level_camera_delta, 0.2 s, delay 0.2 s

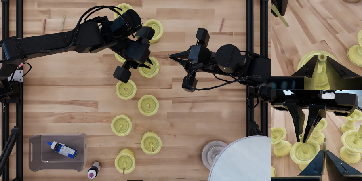R 118 702 107, -85 48 22, 29 7 96, 3. L 40 737 88, 69 61 -40, -48 -3 -87, 9. Camera 852, 0 100 0, 100 0 0

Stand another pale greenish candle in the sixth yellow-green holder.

R486489489511489512497 L500500500500500500493
